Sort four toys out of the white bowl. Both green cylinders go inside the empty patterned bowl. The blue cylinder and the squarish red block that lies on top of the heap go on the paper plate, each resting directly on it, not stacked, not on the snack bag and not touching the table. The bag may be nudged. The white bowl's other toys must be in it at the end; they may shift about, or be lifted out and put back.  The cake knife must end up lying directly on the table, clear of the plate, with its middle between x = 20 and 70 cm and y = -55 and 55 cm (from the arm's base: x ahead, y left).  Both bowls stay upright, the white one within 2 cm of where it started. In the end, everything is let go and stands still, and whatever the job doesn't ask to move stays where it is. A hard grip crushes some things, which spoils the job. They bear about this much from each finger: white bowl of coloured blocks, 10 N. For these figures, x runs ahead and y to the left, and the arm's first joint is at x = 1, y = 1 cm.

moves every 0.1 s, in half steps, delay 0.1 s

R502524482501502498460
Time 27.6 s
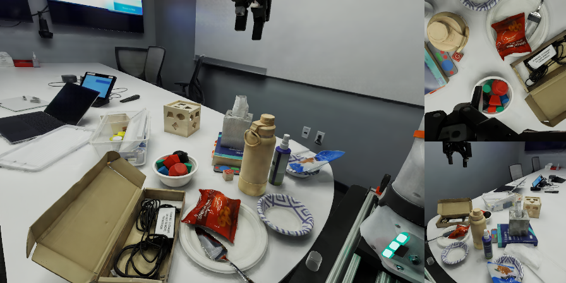C526 R520501371497599485445486418087e623435316

R503548464501504498460
R503560453503508499460
R503568443504510500467
R506570438504512500476
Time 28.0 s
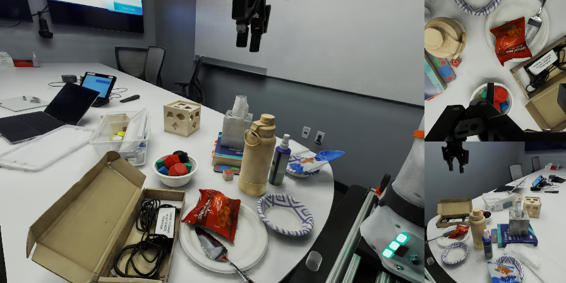C526 R521507367499599485444487418061e624436315

R508572434504512500486
R508552453503510502495
R507552455503510502500
R506556452503512502500
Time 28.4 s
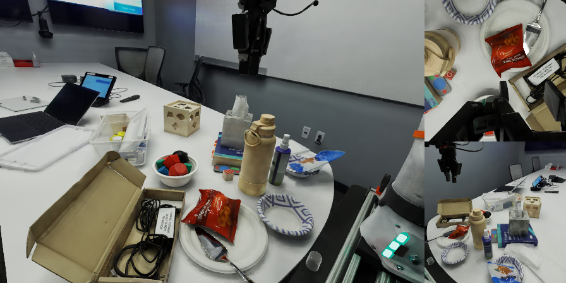C526 R521518359501599486441489420041e626436312

R504566444503512502500
R504550455503510502500
R505552454505510503500
R503556453505512503500
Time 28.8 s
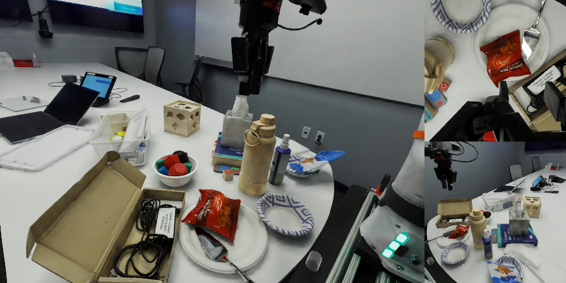C526 R522527352501599487439491422041e628437310

R504566444506512501500
R506550457504510500500
R506552457504510500500
R504556455503512502500
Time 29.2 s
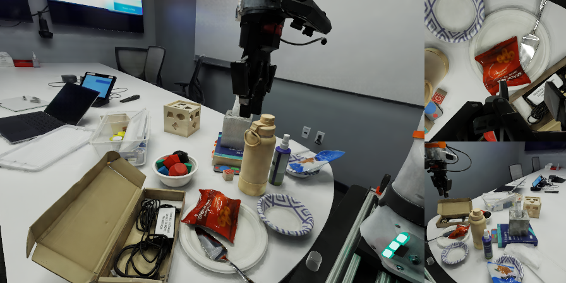C526 R523536345502599489436493423041e629438309

R503566446503512502500
R503550457503510502500
R504554455503510502500
R502558454503512502500
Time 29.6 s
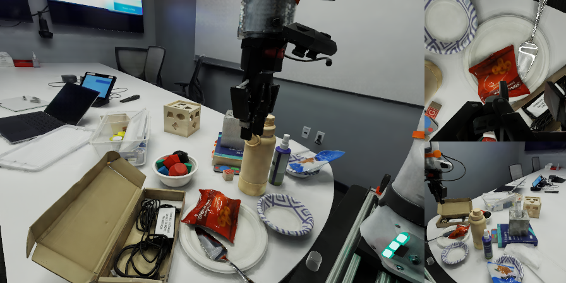C526 R523544338503599490433494426041e629438308

R502568447503512499500
R502554459503510499500
R499558457503510499500
R496562453502510501500
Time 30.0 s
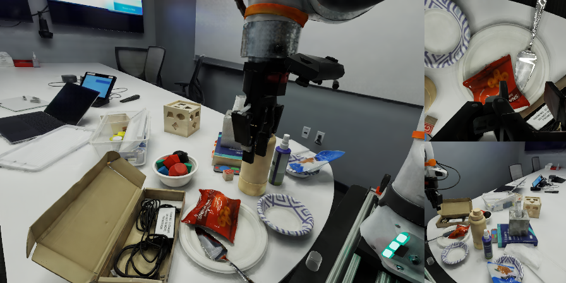C526 R525553331503600492431496428041e628438307

R497574444501512498500
R499558457501510498500
R499562457501510498500
R495566455500510500500
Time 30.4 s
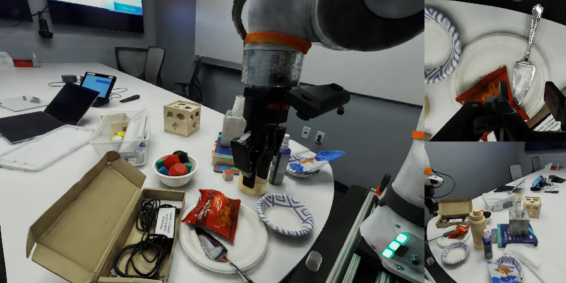C526 R525562324504600494429498430041e625437308

R498576447501512498500
R499562457499510497500
R500566458499510497500
R498572458498510499500
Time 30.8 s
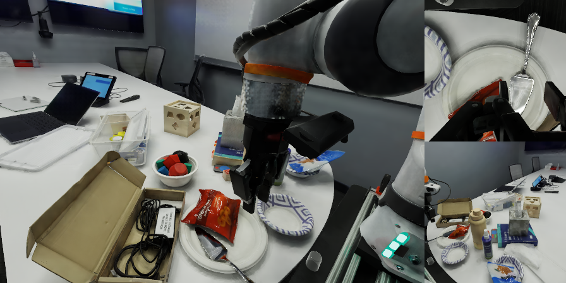C526 R526571318505600495426500432041e618436310

R498584454498510499500
R500566462498508499500
R501572468
R499578471
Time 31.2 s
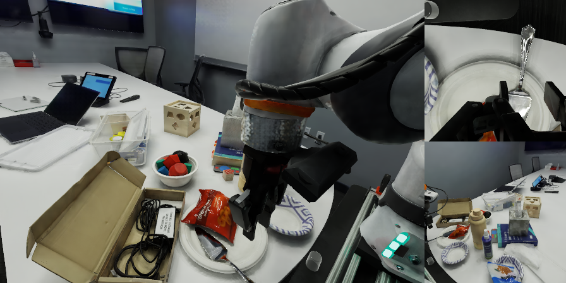C526 R526580312505600495424500435041e609435313

R501584472
R500572477
R499566478
R497558482
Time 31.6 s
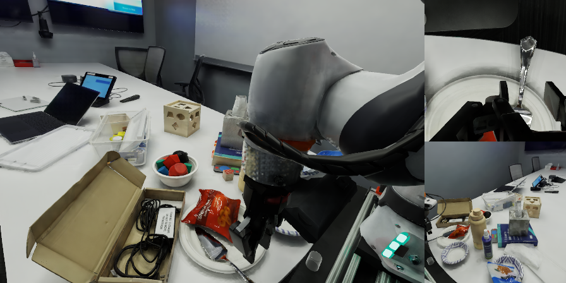C526 R527590309505600496424501435041e598436319

R496552483
R496546483
R496540488
R494532491
